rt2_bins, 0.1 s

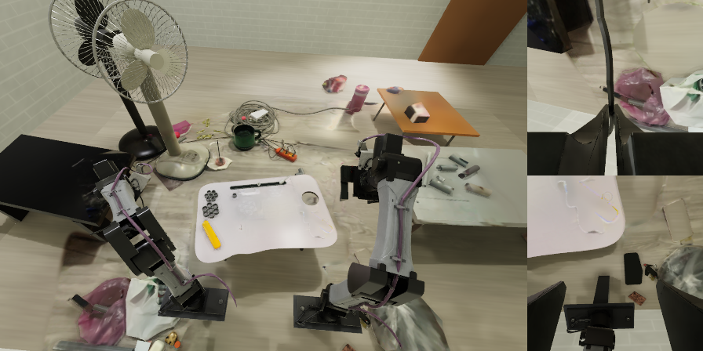R 279 -277 559, 46 -1 -89, -1 -100 1, 87. L 255 544 409, 32 38 -87, -15 -89 -44, 5. Camera -129 11 1126, 64 2 -77, 7 -100 3

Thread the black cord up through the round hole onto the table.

0 128 128 128 128 128 128 0 128 128 127 128 128 128 255
